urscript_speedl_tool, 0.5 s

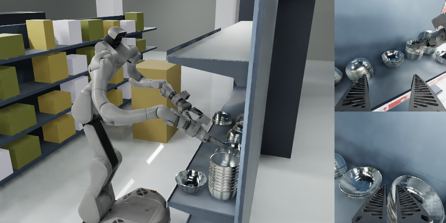R 315 755 1512, 86 52 0, 12 -19 -97, 24. L 207 728 1835, 64 43 -64, -70 0 -71, 119. Base. Camera 898, 0 34 94, 100 0 0

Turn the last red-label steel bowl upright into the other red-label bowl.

speedl(in_tool([0.055, 0.006, -0.092, -0.04, 0.01, 0.06]), a=5) # right
rq_move(119) # right
speedl(in_tool([0.000, 0.000, 0.000, 0.00, 0.00, 0.00]), a=5) # left
rq_move(0) # left
set_base([0.000, 0.000, 0.000])
